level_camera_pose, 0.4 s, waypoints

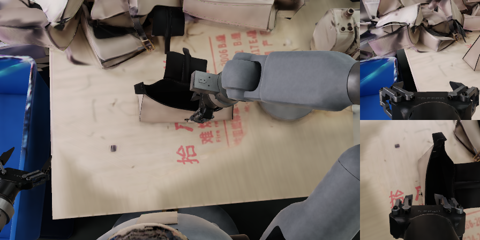R 32 1101 293, -35 94 3, 10 0 99, 50. L -386 1102 179, 18 60 78, 98 -1 -21, 102. Camera 1264, 0 97 23, 100 0 0
R508775323465594503510500599050 L403775295518560578598499479102

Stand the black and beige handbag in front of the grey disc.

R507790324465594503511500599051
